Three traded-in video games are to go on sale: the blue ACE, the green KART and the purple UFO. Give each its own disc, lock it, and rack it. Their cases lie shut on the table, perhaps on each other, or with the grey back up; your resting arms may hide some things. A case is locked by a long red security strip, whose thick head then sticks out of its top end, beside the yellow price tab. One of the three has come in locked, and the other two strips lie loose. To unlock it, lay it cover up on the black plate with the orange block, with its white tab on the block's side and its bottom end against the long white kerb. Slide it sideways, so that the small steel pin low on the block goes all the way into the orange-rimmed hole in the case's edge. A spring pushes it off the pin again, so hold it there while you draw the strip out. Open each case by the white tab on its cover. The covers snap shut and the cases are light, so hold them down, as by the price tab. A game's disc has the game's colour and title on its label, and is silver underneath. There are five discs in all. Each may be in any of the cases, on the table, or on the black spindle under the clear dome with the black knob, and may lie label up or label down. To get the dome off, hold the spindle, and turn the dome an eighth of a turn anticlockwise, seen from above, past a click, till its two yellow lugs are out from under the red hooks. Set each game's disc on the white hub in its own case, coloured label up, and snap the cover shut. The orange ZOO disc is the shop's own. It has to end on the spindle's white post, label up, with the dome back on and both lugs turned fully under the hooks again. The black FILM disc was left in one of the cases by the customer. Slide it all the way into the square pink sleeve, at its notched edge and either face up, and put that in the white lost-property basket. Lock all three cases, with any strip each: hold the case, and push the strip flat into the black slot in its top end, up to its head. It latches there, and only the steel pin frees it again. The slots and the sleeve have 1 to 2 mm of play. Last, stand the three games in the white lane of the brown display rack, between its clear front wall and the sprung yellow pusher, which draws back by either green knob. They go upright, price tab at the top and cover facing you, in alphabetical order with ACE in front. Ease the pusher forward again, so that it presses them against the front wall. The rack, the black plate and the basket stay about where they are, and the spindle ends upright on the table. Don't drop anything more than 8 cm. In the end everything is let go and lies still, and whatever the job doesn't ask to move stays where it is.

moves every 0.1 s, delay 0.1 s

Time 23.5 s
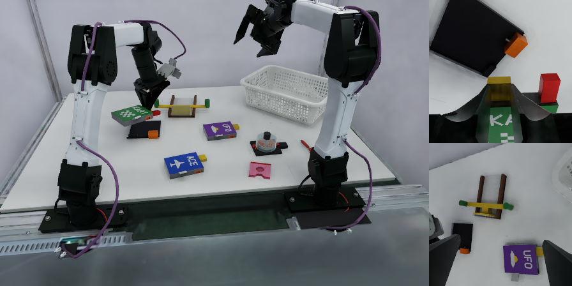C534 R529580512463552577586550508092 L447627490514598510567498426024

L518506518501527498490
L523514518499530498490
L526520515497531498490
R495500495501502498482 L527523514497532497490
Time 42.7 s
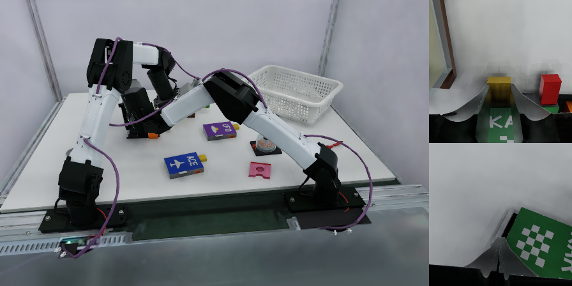C534 R427636492456521588589499545003 L461648505531595510509507401024

R500511500 L491506482493501504490
R500511500 L492504484493501504490
R500511499 L492502485494501503490
R500511499 L492503485493501503490
R500511499 L492503485493501503490
R501511500 L492503485493501503490
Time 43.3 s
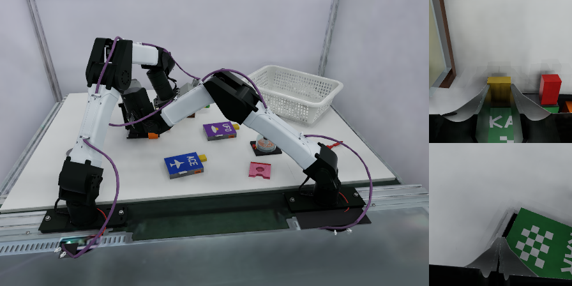C534 R427635492456520588589499545003 L461648505531595510509508401024

R501512500 L492502485493501503490
R501513499 L492503485494501503490
R502513499499500497500 L493502486494501503490
R502509499 L494501491496501503490
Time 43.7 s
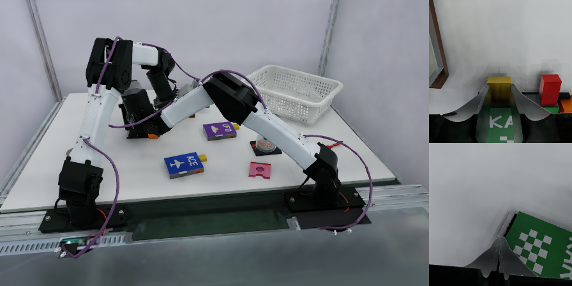C534 R427637492456520588589500545003 L460648503530595508509505401024

R502504499 L494500492497501503490
R501502499 L495500492497501503490
R501502499 L494500493497500503490
R502502500 L495500493497500502490
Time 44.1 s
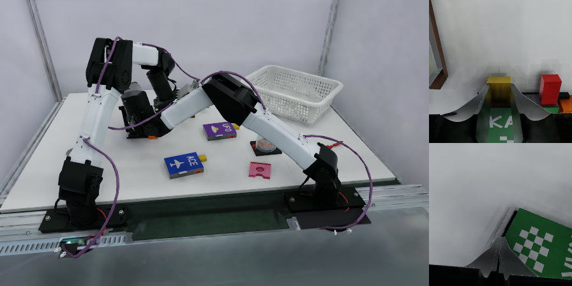C534 R427638492456520588589499545003 L460648503530595507508505400024

R502501500 L495500493497500502490
R501501500 L495500493497500502490
R501502499 L495500493497500502490
L495500493497499502490
L498499498
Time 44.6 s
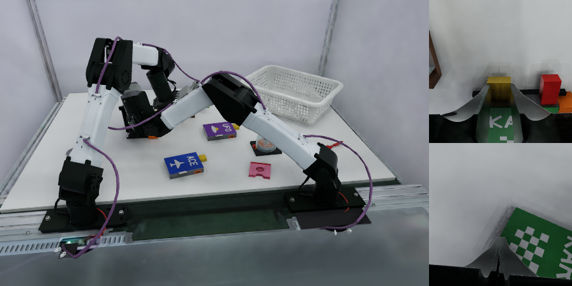C534 R427638492456521588589499545003 L459649502529596505506503400024

L499499498
hold
hold
hold
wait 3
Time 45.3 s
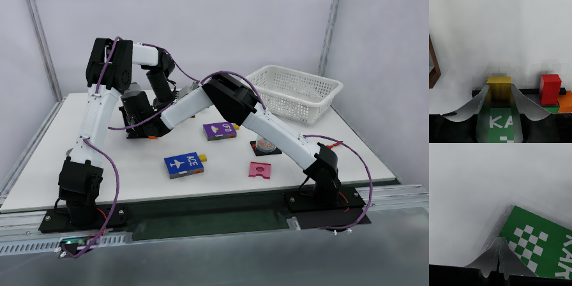C534 R427639492456521587589498545003 L459649501528596505506503400024

hold
hold
R501500500500501501500
R501501500501502503500
R501505498501502502500
